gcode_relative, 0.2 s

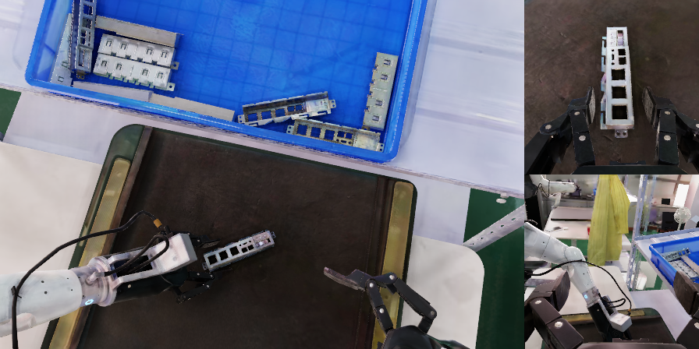R 384 -38 538, 16 98 -9, 98 -16 8, 94. L 495 109 65, 47 -61 -64, -80 -60 -1, 47. Camera 317 -16 1207, 29 8 -95, 26 -97 0

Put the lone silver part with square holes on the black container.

T2 G91 G1 X-0.5 Y0.1 Z3.1 A0.1 B-0.3 C-0.1 S58.7
